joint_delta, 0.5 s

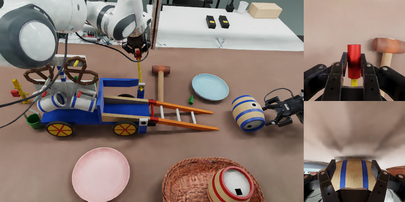R joints 6 21 -20 -142 71 121 19, 409 -469 33, 2 74 -67, -100 3 0, 74. L joints -16 51 -21 -71 24 139 -43, 727 113 138, 30 -14 -94, 0 -99 15, 23. Camera -107 182 745, 65 -14 -75, -9 -99 10

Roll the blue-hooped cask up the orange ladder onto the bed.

R500500500500500500500499 L500569480622482462554477
